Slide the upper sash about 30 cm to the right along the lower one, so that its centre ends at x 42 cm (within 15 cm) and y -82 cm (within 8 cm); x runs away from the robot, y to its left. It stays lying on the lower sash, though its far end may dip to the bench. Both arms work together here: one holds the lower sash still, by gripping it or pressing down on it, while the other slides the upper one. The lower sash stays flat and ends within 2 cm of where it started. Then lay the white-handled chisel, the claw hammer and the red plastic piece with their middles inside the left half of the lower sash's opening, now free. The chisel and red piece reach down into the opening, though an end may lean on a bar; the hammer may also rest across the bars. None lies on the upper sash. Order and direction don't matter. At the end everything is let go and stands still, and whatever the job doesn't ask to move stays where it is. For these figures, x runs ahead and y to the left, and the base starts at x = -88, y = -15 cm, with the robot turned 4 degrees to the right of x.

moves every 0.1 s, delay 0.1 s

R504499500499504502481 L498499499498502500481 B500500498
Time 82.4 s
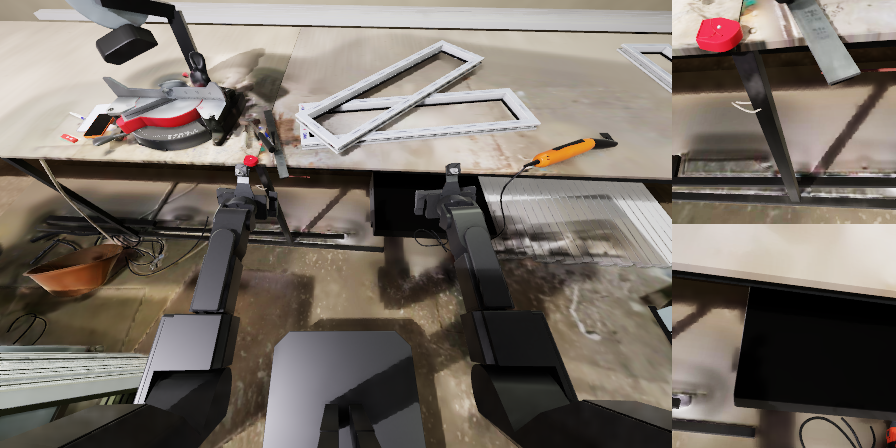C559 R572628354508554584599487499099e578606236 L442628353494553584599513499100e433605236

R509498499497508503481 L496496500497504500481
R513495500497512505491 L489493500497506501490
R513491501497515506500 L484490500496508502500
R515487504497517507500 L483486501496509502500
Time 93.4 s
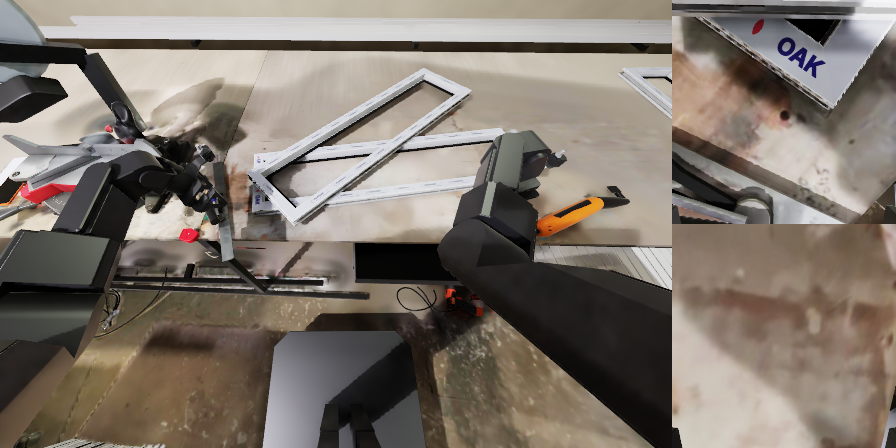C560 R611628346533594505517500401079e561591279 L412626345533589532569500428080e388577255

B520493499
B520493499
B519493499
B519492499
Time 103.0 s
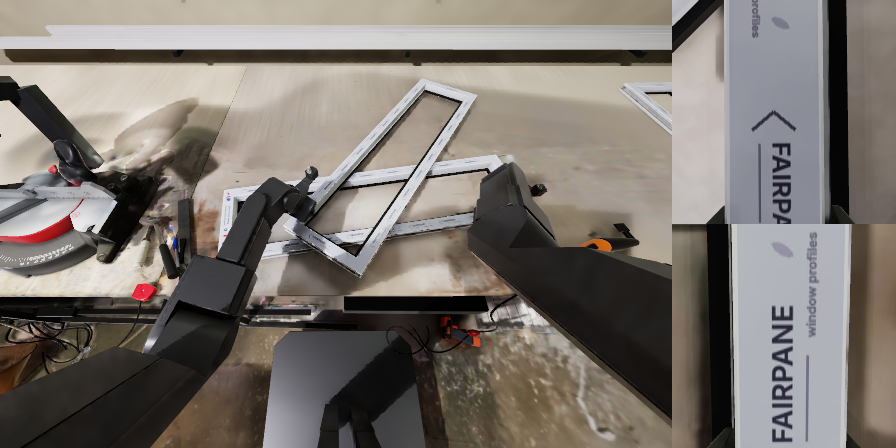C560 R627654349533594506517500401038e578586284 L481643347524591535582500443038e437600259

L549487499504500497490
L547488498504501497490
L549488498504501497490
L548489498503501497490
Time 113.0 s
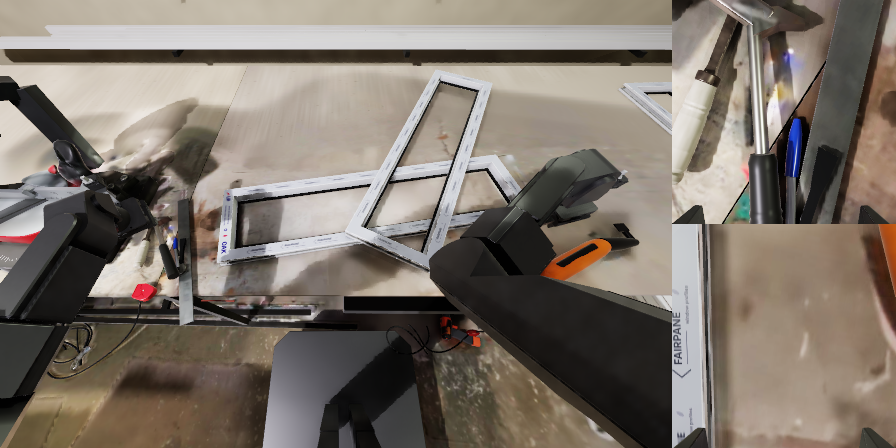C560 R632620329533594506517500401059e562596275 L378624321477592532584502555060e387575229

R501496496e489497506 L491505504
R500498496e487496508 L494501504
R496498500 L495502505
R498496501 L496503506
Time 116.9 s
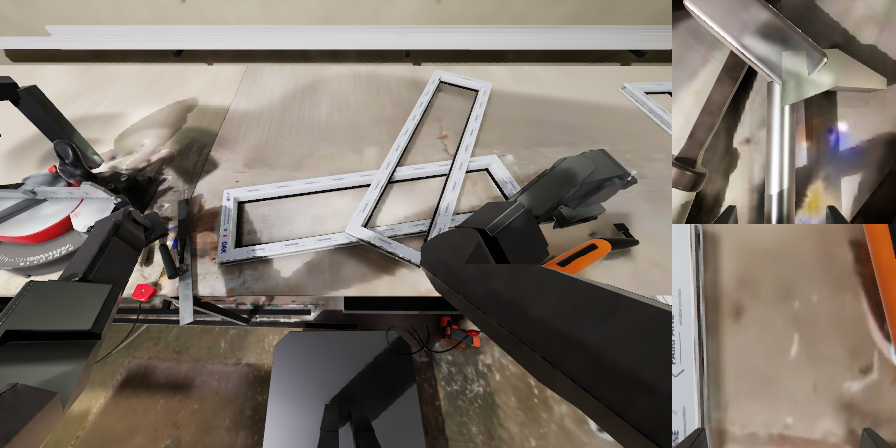C560 R632618327533594506517500401059e557594278 L367651330474591532579501562034e395582243

L500501499500501500466
L499501498500500500480
L499500498499500501490
L499501498499500501490
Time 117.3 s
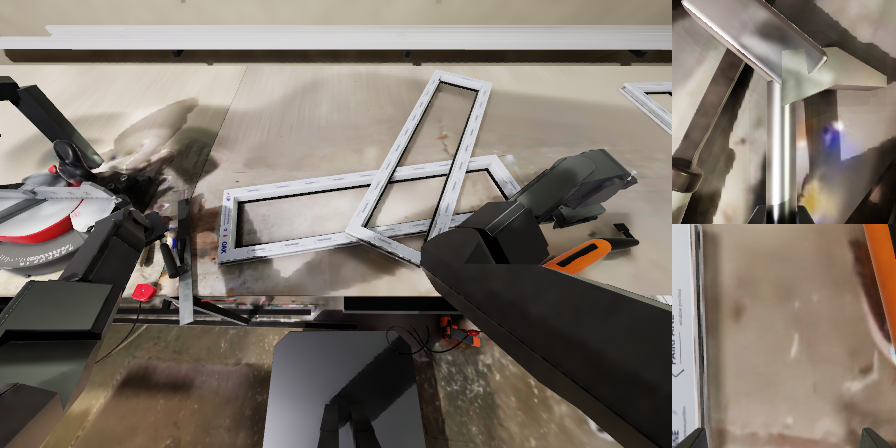C560 R632618327533594506517500401059e557594278 L367651330475591533579500561011e395582243

L499500499500500501490
hold
hold
L499493500
L499487500
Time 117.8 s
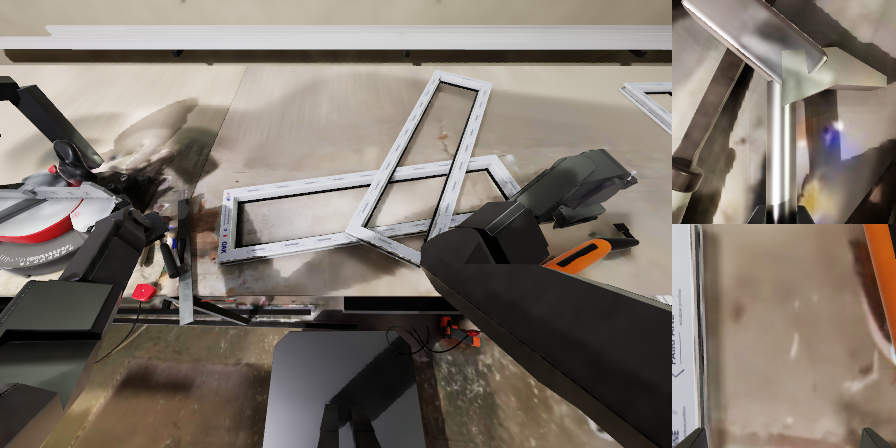C560 R632618327533594506517500401059e557594278 L367651330474591532579500562011e395582243

L503476501500501500490
L505465503501503501490
L512457510503511502490
L519454514504518503490
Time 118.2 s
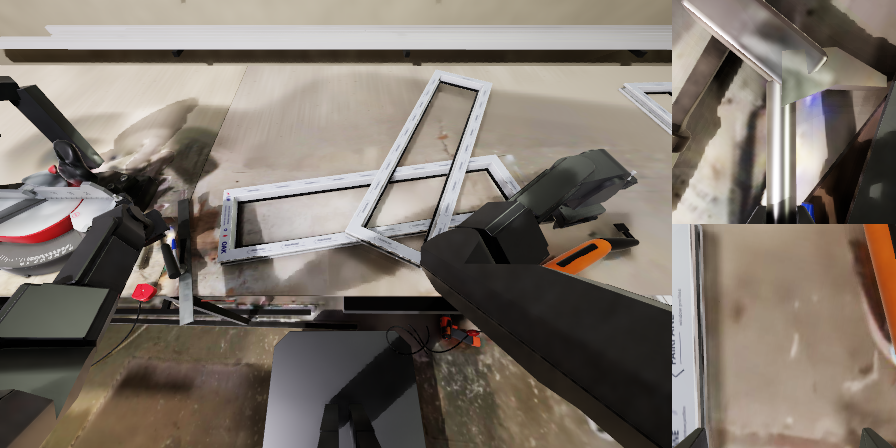C560 R632618327533594506517500401059e557594278 L372646328479593529580500560011e394581241

L526460516505519503490
L529469515504518502490
L522479510503513502490
L521484509503513502490
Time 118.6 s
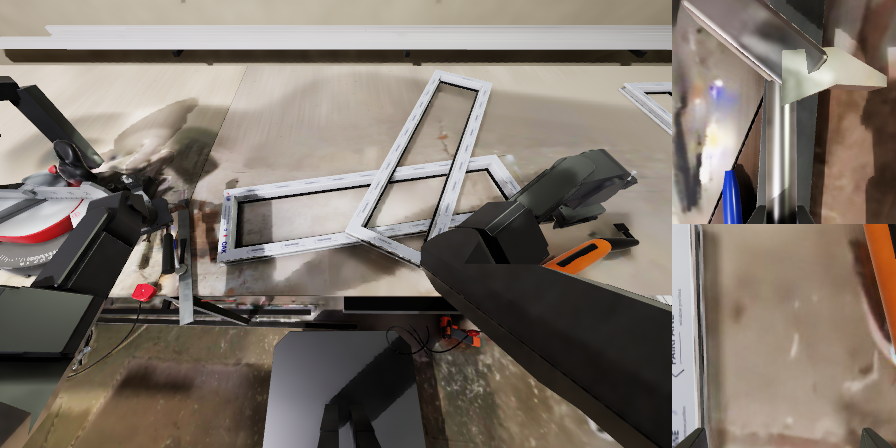C560 R632618327533594506517500401059e557594278 L384636333486593535592499539011e391578239

L525486510502515502490
L521488509502512502490
L523488512503513502490
L527487515504515502490
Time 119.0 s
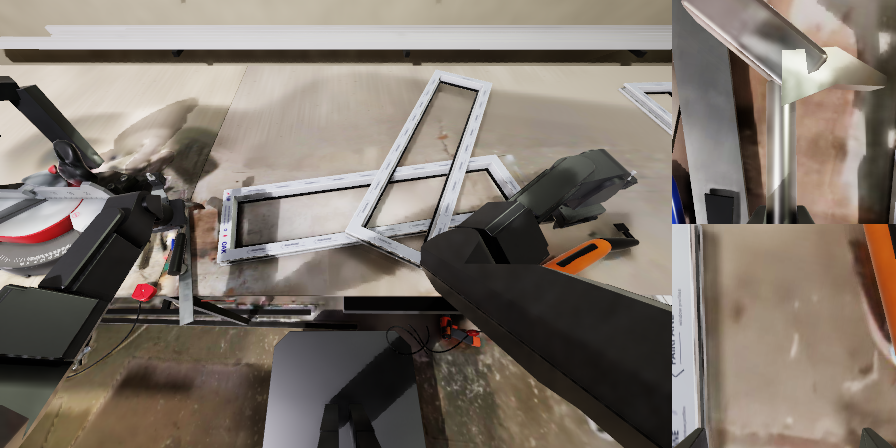C560 R632618327533594506517500401059e557594278 L395636333492593536598500522011e391578240

L525486516504512501490
L527486517504512500490
L532487519504515500490
L527488517504513501490e506504511
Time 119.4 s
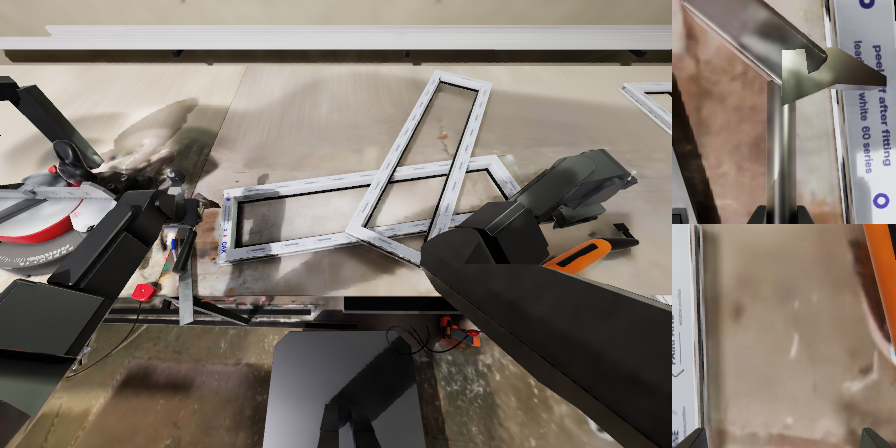C560 R632618327533594506517500401059e557594278 L405636336499593536600500503011e391578242

L530489516504512500490e508505511
L536490516504514498490
L529487517504512499490
L530488518504512499490
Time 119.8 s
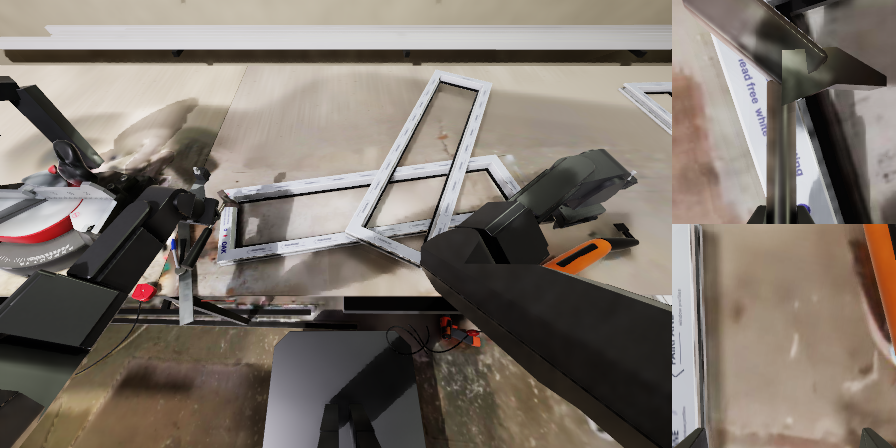C560 R632618327533594506517500401059e557594278 L418636339507593536598500482011e394579247

L533490517504514500490
L529491516503511500490
L531492515503512499490
L533492516503514500490
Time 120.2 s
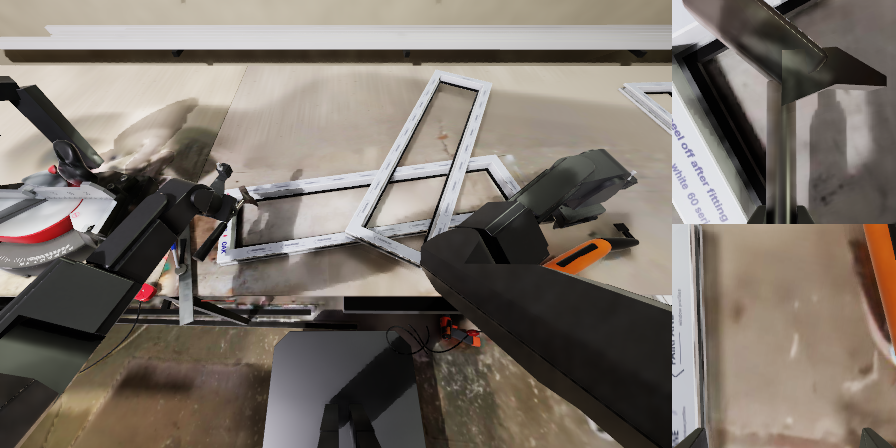C560 R632618327533594506517500401059e557594278 L430637341514593534593499464011e396579252

L527491516503511500490
L531490517503512498490
L533492516503514499490
L528492516503511499490
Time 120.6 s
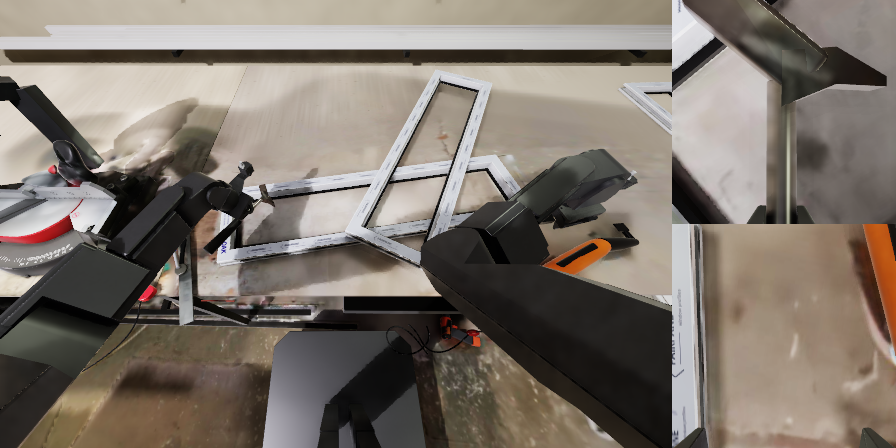C560 R632618327533594506517500401059e557594278 L441637344520593531585499448011e399579259

L531491516503512499490
L534492516502514499490
L529491517503511499490
L531490517503511499490
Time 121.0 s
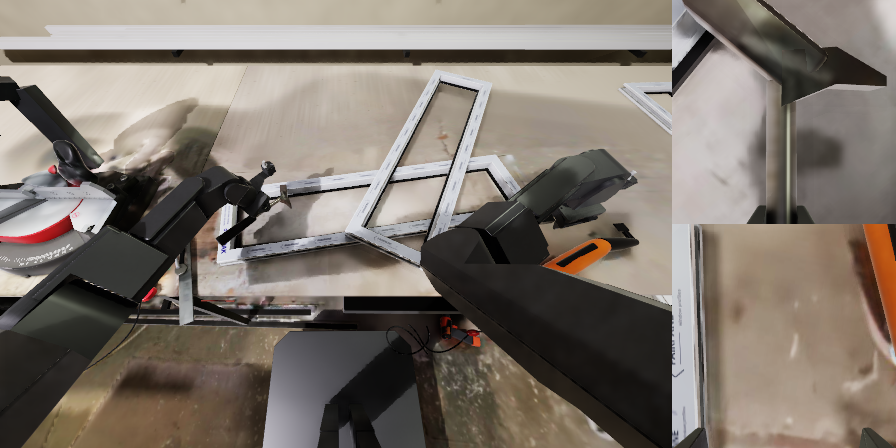C560 R632618327533594506517500401059e557594278 L452637347525593527576499434011e403579266

L533492515502514500490
L529492516503511499490
L533491517503511498490
L534493515502514499490
